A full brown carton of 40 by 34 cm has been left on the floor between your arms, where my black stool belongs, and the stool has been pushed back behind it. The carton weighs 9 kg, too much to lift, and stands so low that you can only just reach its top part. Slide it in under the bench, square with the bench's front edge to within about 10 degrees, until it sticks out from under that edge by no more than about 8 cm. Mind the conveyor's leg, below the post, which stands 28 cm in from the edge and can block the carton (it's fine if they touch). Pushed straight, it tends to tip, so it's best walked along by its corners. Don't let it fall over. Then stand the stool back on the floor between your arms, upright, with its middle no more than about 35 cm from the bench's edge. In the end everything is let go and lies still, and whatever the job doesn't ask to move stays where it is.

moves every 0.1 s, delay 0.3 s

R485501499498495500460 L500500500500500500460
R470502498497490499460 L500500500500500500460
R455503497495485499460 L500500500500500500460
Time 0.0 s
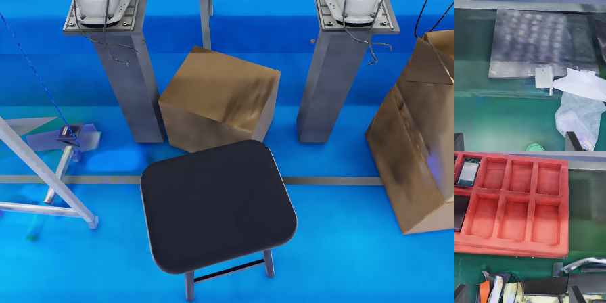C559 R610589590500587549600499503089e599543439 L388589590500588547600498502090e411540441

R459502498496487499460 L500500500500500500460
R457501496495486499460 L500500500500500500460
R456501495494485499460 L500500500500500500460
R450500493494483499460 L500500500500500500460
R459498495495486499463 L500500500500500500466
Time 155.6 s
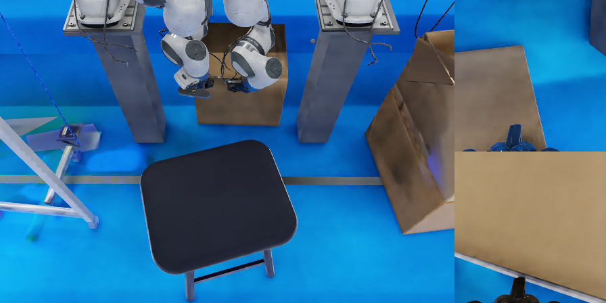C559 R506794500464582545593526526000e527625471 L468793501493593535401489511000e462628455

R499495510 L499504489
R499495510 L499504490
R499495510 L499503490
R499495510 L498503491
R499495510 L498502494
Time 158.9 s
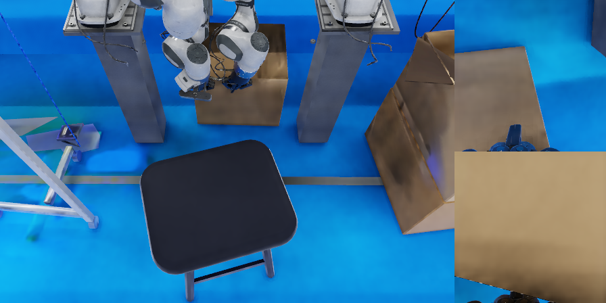C559 R503794498475594522597523512000e520622491 L469794500493593536401488510000e461628454

L501498500
hold
R501501502
R501501503
R500501503
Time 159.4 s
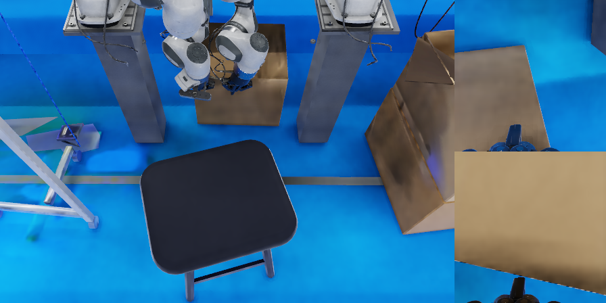C559 R503794496475595521597523512000e520622491 L469793500493593536401488511000e461628454

R500501503
R500501502
hold
hold
hold
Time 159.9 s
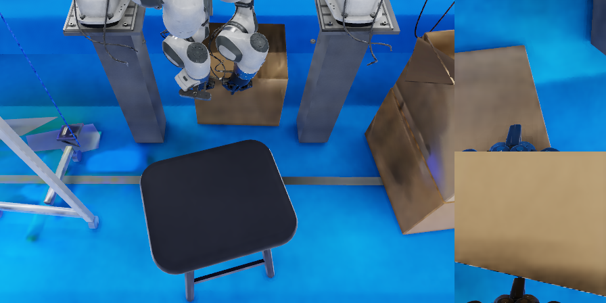C559 R503794496475595521597523512000e520622490 L469793500493593536401488511000e461627454

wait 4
R503499504500500501500 L499501501
R506499508500500502500
R505498513500500503500 L498500506
R503496517500500505500 L498500511
R500494517500500504500 L497499514
R499493516499500503500 L498498514
R497491515 L497497515
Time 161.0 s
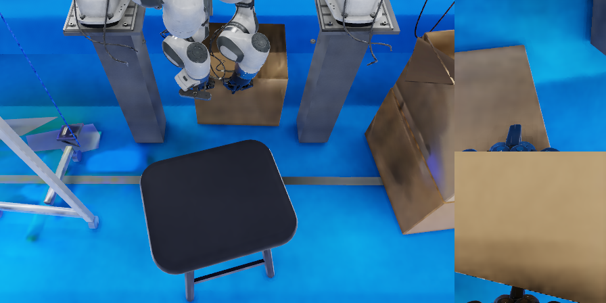C559 R504794498474594522596524512000e520622490 L468793500493593537401488511000e461627454

R496490519 L496496518
R496489523 L495495521
R495488526e493487529 L494494524
R493486530501502502500e492485531 L493493528
R492485534502502502500 L492492531503501501500
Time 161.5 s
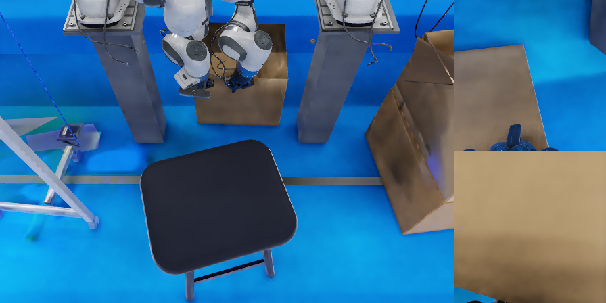C559 R504795499473594520596525513000e520622492 L468793501493593535401488511000e462627455

R491484538503502503500 L490491535504501502500
R490482542505502503500 L489490539505501502500
R488480545506502504500 L487488543507500504500
R487479549507504505500e492479525 L485487547509500505500
R486477553509505507500e492478524 L483486552511501506500
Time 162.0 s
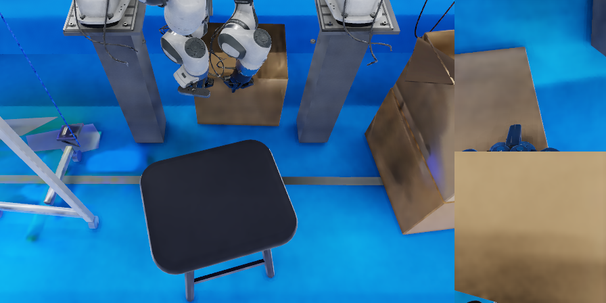C559 R504794499473595518596525510000e519622495 L468793501494594533401490512000e463627456

R485477556510507508500 L481484556513501507500
R484476559512509509500 L479482561515501509500
R484475562513510509500 L478481565517501510500
R485474565513510509500 L479480567518502510500
R486473566514509509500 L480479569518502510500
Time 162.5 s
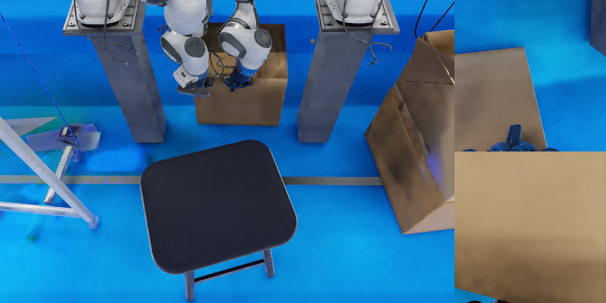C559 R503793500471594520596528508000e519621496 L467792502493594534401489512000e463627456

R489473567514510508500 L482479569518503509500
R500500500500500500500 L500500500500500500500
R500500500500500500500 L500500500
R502503496
R502502496
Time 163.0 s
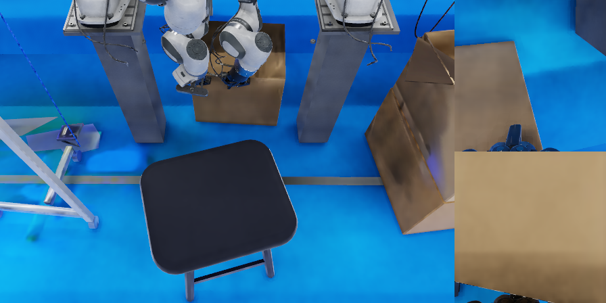C559 R500792502467591526594534501000e519619496 L464791505488591539402483511000e463626456

R501502496
R500501497e500501498
R499500497e500500498
R498500497
R499500497
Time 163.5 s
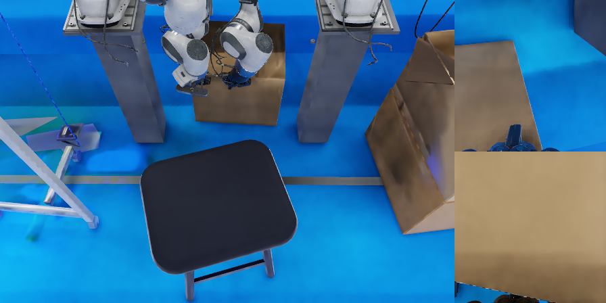C559 R501792502468591526594533501000e519620496 L464791505488591539402482511000e463626456

R499500498
hold
hold
hold
hold
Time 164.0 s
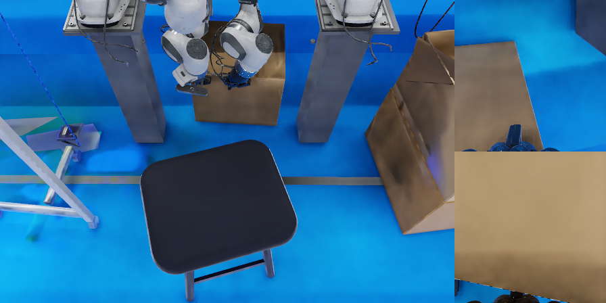C559 R500792501467591526594533501000e519620495 L464791505488592538402483510000e463626456

R502501498498505502500 L503503498497505500500
R503503496496510505500 L506504496493509500500
R504505496495512506500 L508506497491512500500
R505506498495513507500 L508507500491513501500
R503503508497509506500 L505505508493510501500
R500500516498505504500 L503502515496507501500
R497497520498503503500 L501500516498505501500
R495494520499501502500 L500498517500504501500
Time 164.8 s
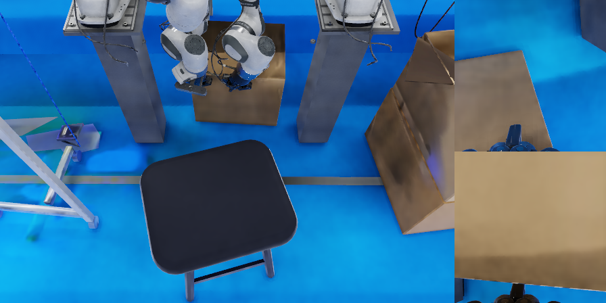C559 R502794500466590526592537490000e519621495 L466792504493594532403486520000e465627459

R495493520e497493513 L499497520501503501500
R494492524 L498496524502503502500
R493490530502501503500 L497494529503503502500
R491488535503501503500 L495492534505502503500
R489485543506501504500 L494490540508502503500
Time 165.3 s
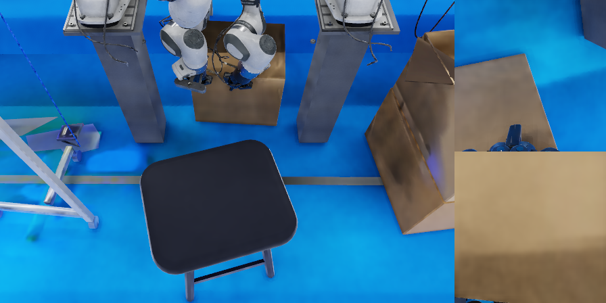C559 R502794502466591525591538487000e519622498 L467792504494596528404487524000e467628463

R486482551509502506500 L492487547511502504500
R485480554511502507500 L491486551513502505500
R483478557514502508500 L490484554515502505500
R481475561516502509500 L489483557518502506500
R480473564518502510500 L489481561520501507500
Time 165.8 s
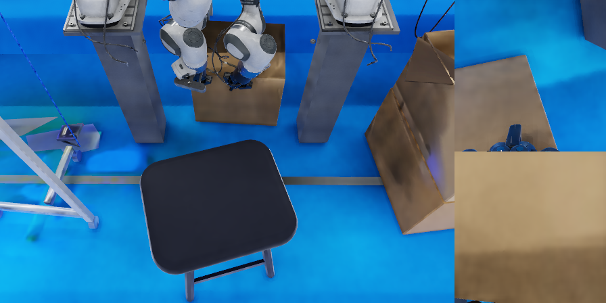C559 R502794502465591524591539487000e519622498 L467792504495596527404488524000e467628463

R480472566518502509500 L488480563521501507500
R482473565516502508500 L489481562519500506500
R484473565516502507500 L491480561518500505500
R484473566516503506500 L490479562519499506500
R483473566517503506500 L489478564520499507500
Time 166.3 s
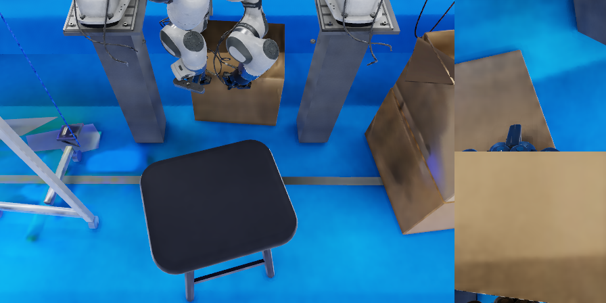C559 R500793503460587530589544490000e520622494 L465792506493594532405484526000e465628460

R483473567517503506500 L489477565521499508500
R484473566517503506500 L490477564521499508500
R485474566517502506500 L491477563521499507500
R486475565517502506500 L492477562521499507500
R487475565517502505500 L493477561520500507500
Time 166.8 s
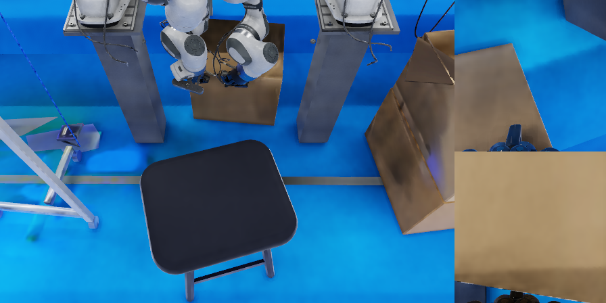C559 R496791505457583535587548493000e520622492 L463791509488591539406478524000e463627457

R487475564517503505500 L494477561520500507500
R487476564518503505500 L494477561520500507500
R488476564518503505500 L495477561521500507500
R488477564517503505500e496495512 L495477561521500507500
R500500500500500500500 L500500500500500500500
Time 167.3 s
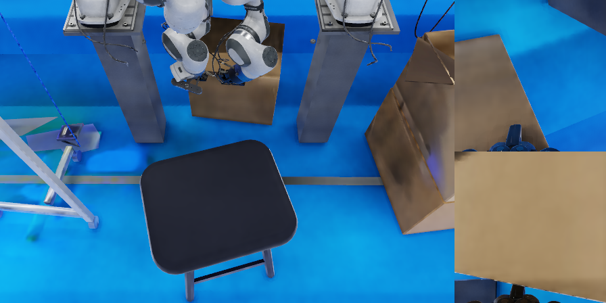C559 R493789508454578541585552497000e520621490 L459789513483587547407470521000e462626455

R500500500 L500500500500500500500
R505502497
R504502498
R503502499
Re500501499
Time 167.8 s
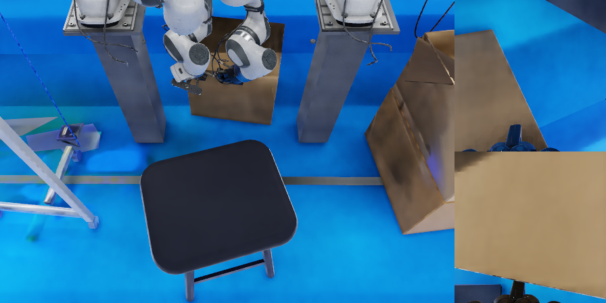C559 R492789508453576544584554498000e520622489 L458789514480584551408467519000e461626454

Re500500499
R499499502
R500499502
R500499502
hold
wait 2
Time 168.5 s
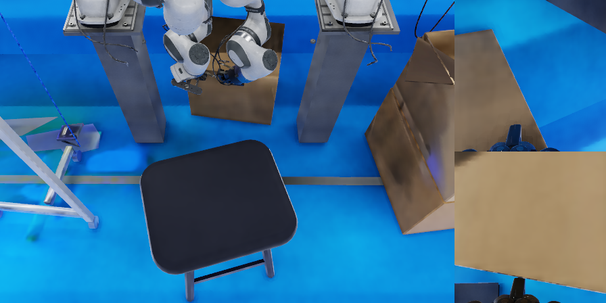C559 R493789508453577543585553498000e520622489 L458789514480584551408467519000e461626454

hold
hold
hold
hold
hold
hold
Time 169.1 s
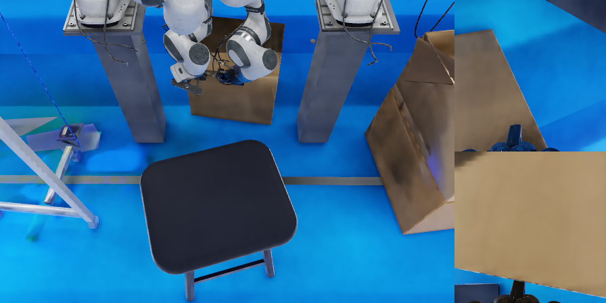C559 R493789508453577543585553497000e520622489 L458789514480584551408467519000e461626454

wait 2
R506503498495503498500 L502502498497502500500
R511506496490505496500 L504504496494504500500
R514508496485507494500 L506507496490506499500
R515508499483509493500 L507508496488508499500
R514508502484509494500 L505509498488507499500
R513507502486508495500 L504508498489507500500
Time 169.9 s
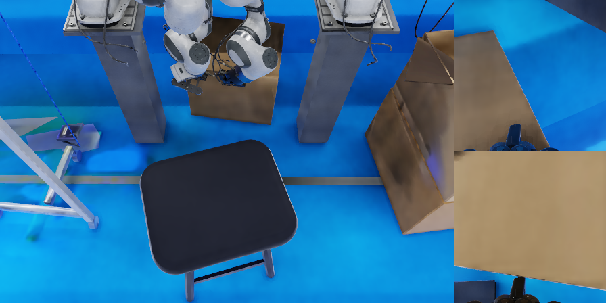C559 R495791506455580540586551493000e520622489 L459789514481585549408467521000e462626455

R508504506490506497500 L503504504493505500500
R503501509494504498500 L502501510495504500500
R500498514497503499500 L501499514497503500500
R499497517 L500497517499503500500
R499496521 L500496521
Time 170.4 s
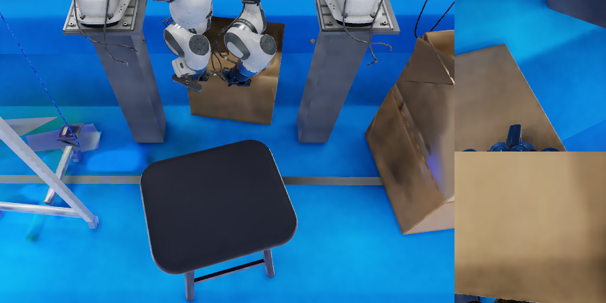C559 R501793507464589529588543479000e519622498 L462791513484590540409471530000e466627461

R499495525 L499494524
R497493531502502501500 L499493528
R496491536503503502500 L498491533503502500500
R493487543506503504500 L497489538505502501500
R491484550509503505500 L497487544507502502500
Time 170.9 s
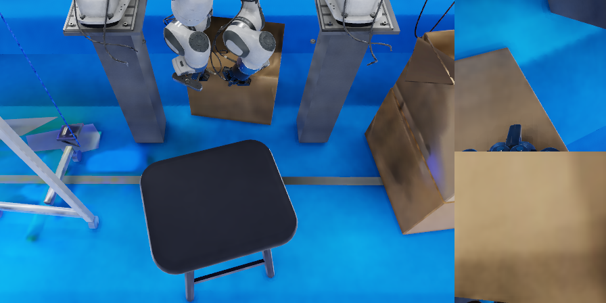C559 R501793507464590526588541477000e519621500 L462792513484591537409472531000e468627463

R488482554512503507500 L496486546509502502500
R486479557514503509500 L495485548510502503500
R484477560516504510500 L495484550512502503500
R483475563517504510500e496488497 L494483552513502503500
R483474565518505510500e496488498 L493481554515502504500
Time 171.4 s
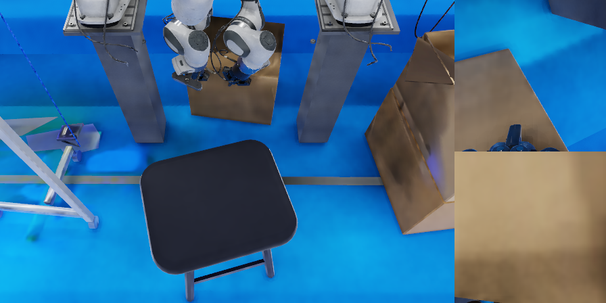C559 R500793507463589526588543478000e519621499 L462792513485592536409472531000e468627464

R483473566518505509500 L493480555516502504500
R485474566516505508500 L494481555515502504500
R486475566516505507500 L494480555516501504500
R488475566516505506500 L494479556516500504500
R488475566516506506500 L494478557517500504500
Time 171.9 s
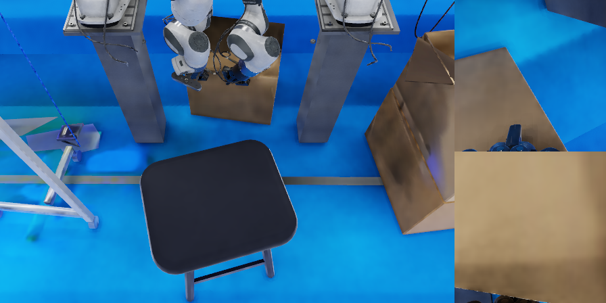C559 R498791508457584532585550482000e519621495 L461791514483591539410470532000e467627463

R489475566517505506500 L495477557517500504500
R500500500500500500500 L500500500500500500500
hold
R504504497
R503503498
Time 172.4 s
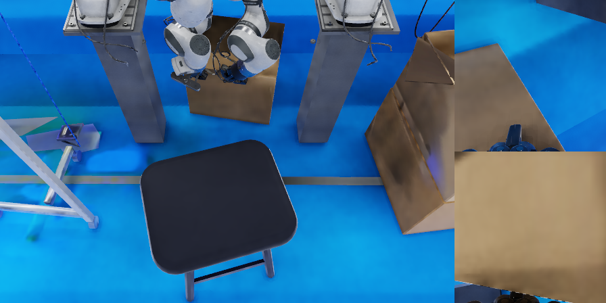C559 R495790510453581536583554485000e519621493 L459791516480588543411466530000e467627462

R502503498
R502503498
R501503498
R501503498
R501503498
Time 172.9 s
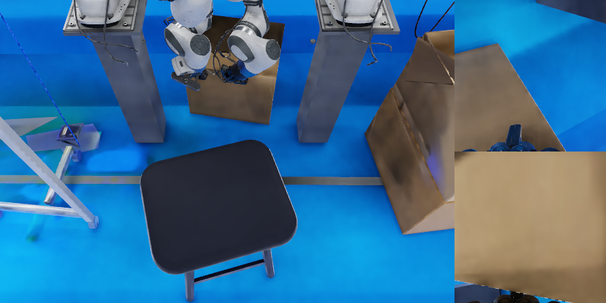C559 R496790510454581536583554485000e519621492 L459791516481588543411466530000e467627462

R501502498
R500502498
R499501499
R498501499
R498501500
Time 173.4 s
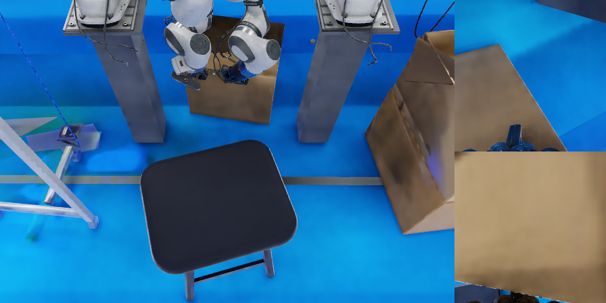C559 R497790509454581535583554484000e519621492 L460791516481589542411466531000e467627462

R498500501
hold
hold
hold
hold
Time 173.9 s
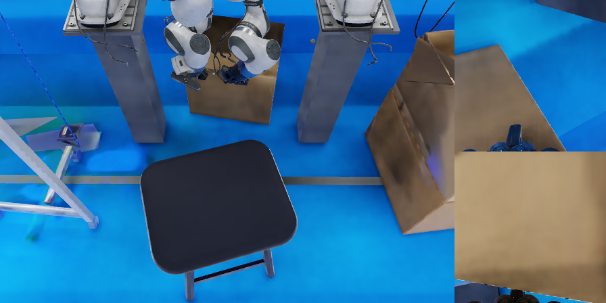C559 R496790509454582535583554483000e519621493 L459791516481589542411466531000e467627462

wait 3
R501503499496503497500 L502500499500501499500
R503507497491507495500 L504500498499501497500
R505510497488510493500 L506500498498501496500
R505511499487512492500 L507501498497502496500
R504507509491510495500 L505499507498501497500
R504502517495506498500 L504498516500501498500
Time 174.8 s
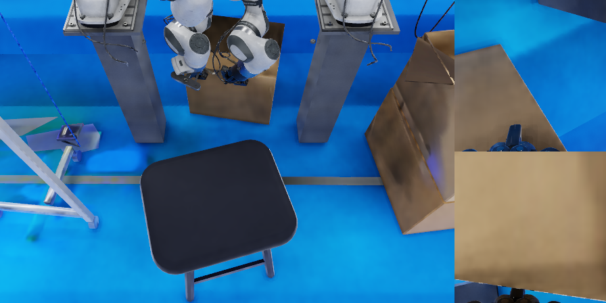C559 R497791508456583533583552480000e519621495 L460791516482589541411468531000e467627462

R502497520499504501500 L503495522502501499500
R501493527503503502500 L503493528504500500500
R500489535506503504500 L503490535506500501500
R498486542508503506500 L502488542508500501500
R495482548510503507500 L502485547510500502500
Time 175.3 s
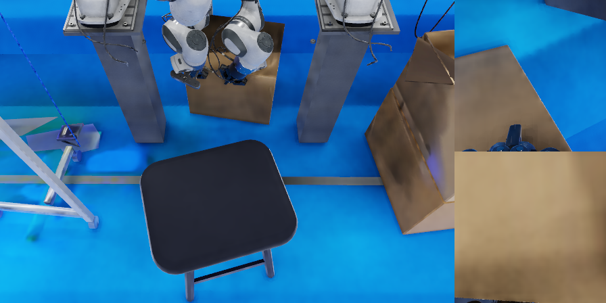C559 R496793509462588529583546470000e519621502 L461791516485591539410471533000e467628462

R493479554512503508500 L501483553512500502500
R490476557514504509500 L499480556515500503500
R488474561516505509500 L498478559517500505500
R487474563516506509500 L496476562519500506500
R487474564516506508500 L495475563521500507500
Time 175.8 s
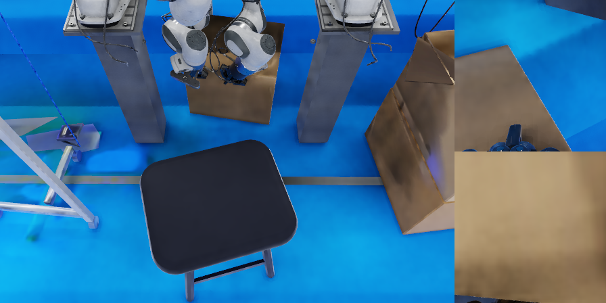C559 R496792509458585531582551472000e519621501 L461790516485591539410471533000e466628462

R488474564516506506500 L495474563521500507500
R500500500500500500500 L500500500500500500500
R500500500500500500500 L500500500500500500500
R502501499
hold
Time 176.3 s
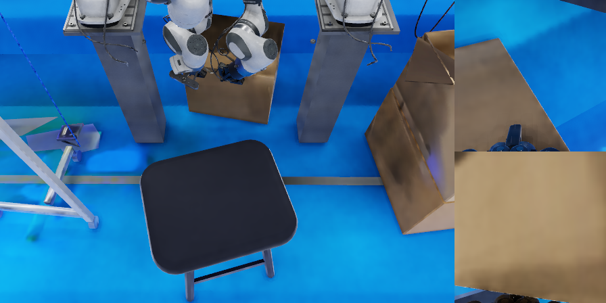C559 R492790512452580536578558476000e519621498 L459789519482587546412465531000e465627459

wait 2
R505501497500499498500e500500495
R518504490501497495500e501501484
R536507481503494490500e504502467
R556509474506490485500e508503447
R571507473510488481500e514503429
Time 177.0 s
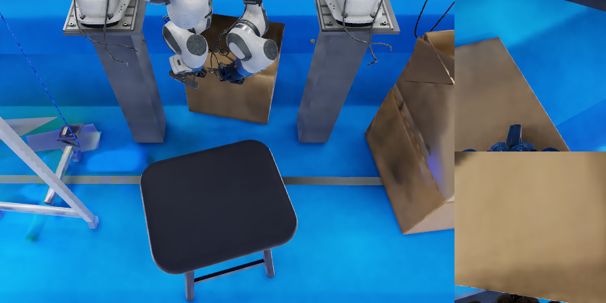C559 R493790511452580536578558476000e519622497 L459789519483587546411466531000e464627458

R578502476513486480500e522502416
R577496483514484480500e529501411
R571491491515484482500e536500413
R560486500515485485500e540500421
R548484506514487488500e540499432
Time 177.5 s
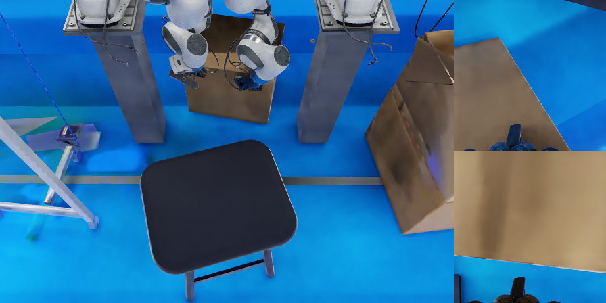C559 R515795502466587536591540489000e523624482 L459789519483587546411466531000e464627458

R534484509512490491500e535498447
R520486510509493494500e526497463
R508488509506497497500e515496479
R501490509504499499500
R498492508503500499500
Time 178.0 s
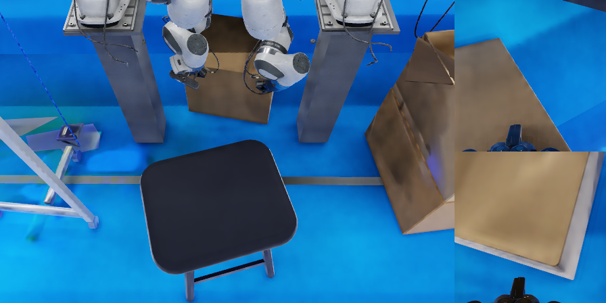C559 R537793499474586543597523510000e535626457 L459789519483587546411466531000e465627459

R498492508503500499500
R499493506
R499493506
R499493504
R499494502
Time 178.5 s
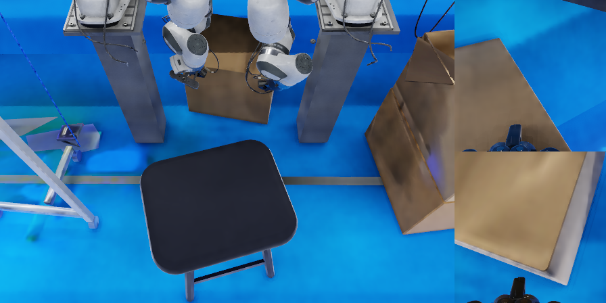C559 R539792500475586545597522513000e538626454 L459789519483587546411466531000e465627459

R499495499
R499496498
R499497498
R499498499
hold
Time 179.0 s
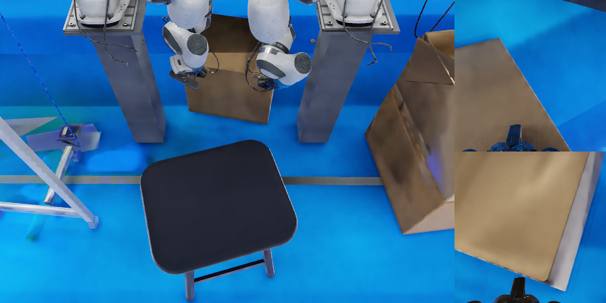C559 R539791501475585547597521513000e538625453 L459789519483587546411466531000e465627459

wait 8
L511500494497497497500
L523500488493494493500
L536500484491491490500
L545499482489489489500
L542498484490490490500
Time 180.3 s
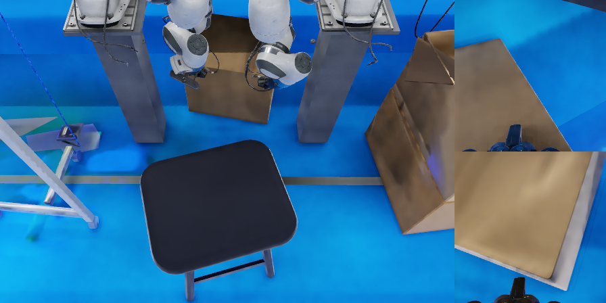C559 R538790501475585547597521514000e539625452 L460790518483588545411467531000e465627460

L545498484491490491500
L545498483491491491500
L547499482490492491500
L548500483490492491500
L549500485489492491500
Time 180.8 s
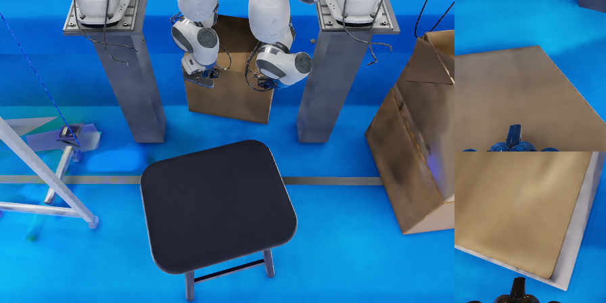C559 R538790501475585547597521514000e539625452 L474790514489593535405479525000e470625467

L550501487489493491500
L549501489489493491500
L545501491490493491500
L539501492491494492500
L532501493492495493500
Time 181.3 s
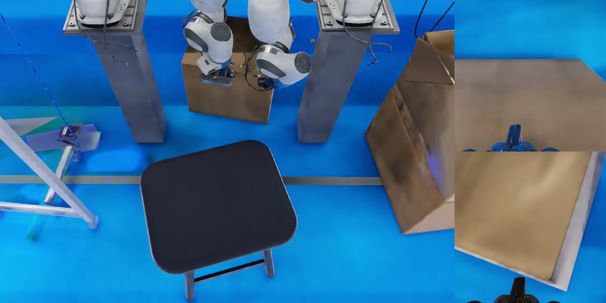C559 R538790501475585547597521513000e538625452 L492791510496597526402491517000e475624476

L522501493494497495500
L519501494495498495500
L516501495495499496500
L515502495496499496500
L514502496496500496500
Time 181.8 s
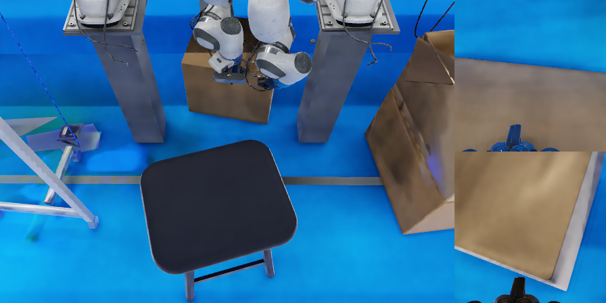C559 R538790501475585547597521513000e538625452 L504792509501598519400499509000e478624485

L513502497496500497500
L513503497496500497500
L513503497496499497500
L511503497497499497500
L507502497497500498500
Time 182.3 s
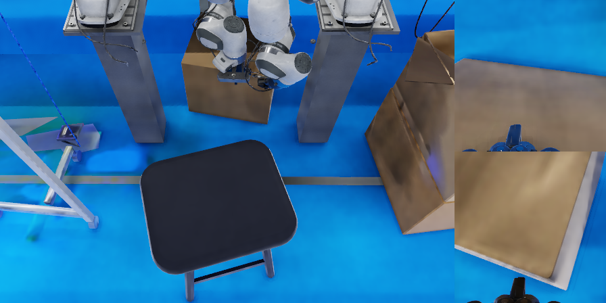C559 R538790501475585547597521513000e538625452 L508792508503599516400502508000e478624487

L505502497
L503501498
L503501498
L502501498
L502501499
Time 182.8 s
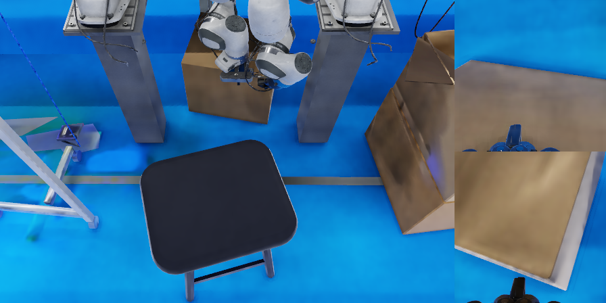C559 R539791501475585547597521513000e539625452 L511792507505599515400504507000e478625489

hold
hold
hold
hold
hold
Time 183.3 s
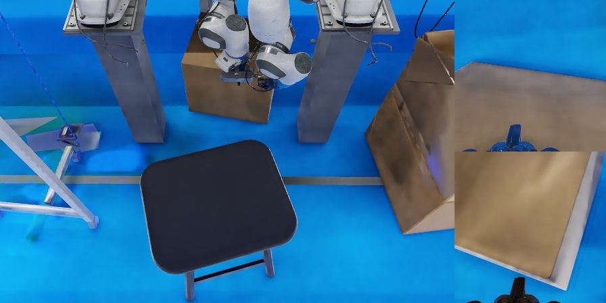C559 R539791501475585547597521513000e539625452 L511793507505599513400504507000e478625491

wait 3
R499501501500498501500 L498500499501499500500
R497501502501496501500 L496500498502498500500
R499500507501496501500 L498499503
R501499512501497501500e494501508 L500497509
R502498514e491499510 L503495512
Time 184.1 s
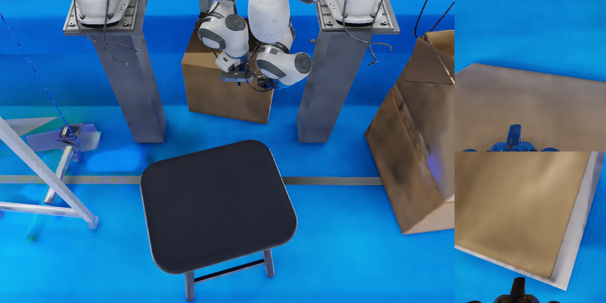C559 R539791501475585547597521514000e538625453 L511793507506599513400505507000e478625491

R504496515 L505493515
R507493518 L507491517
R509491522 L508490519
R511489525503501501500e490495510 L510488523
R513488529504501501500e489494511 L512487526
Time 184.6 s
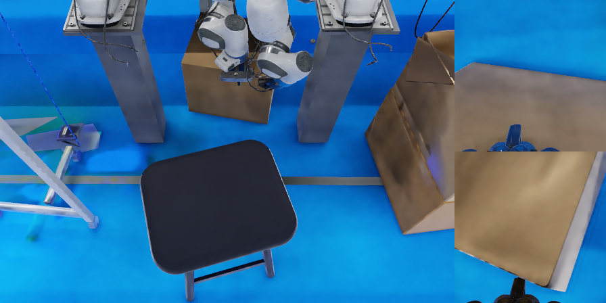C559 R539792502474585545596520517000e537625454 L511793507506599513400505507000e478625491

R515486532505502500500 L514485529503498499500
R517485536506502499500 L516484532504498498500
R519483540509502498500 L518483536506498497500
R521481544511502497500 L521482539507498496500
R523479548514502496500e491494508 L523480542509498495500
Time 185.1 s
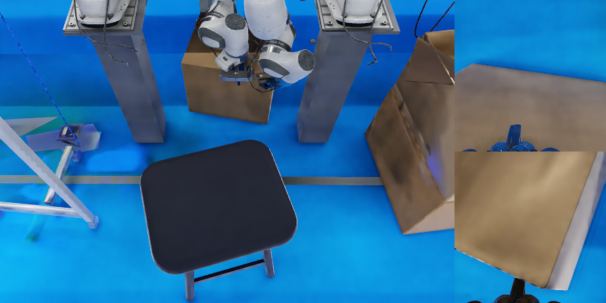C559 R539792502472586544596522518000e535625456 L511793507505599512400505507000e479625492

R524477552516503495500e491494509 L524480545511498494500
R526474555518503494500 L526478548513497493500
R528472558518504494500 L527477551515497492500
R529470559518504494500 L528475552516497492500
R530469559518503494500 L528474553517497492500
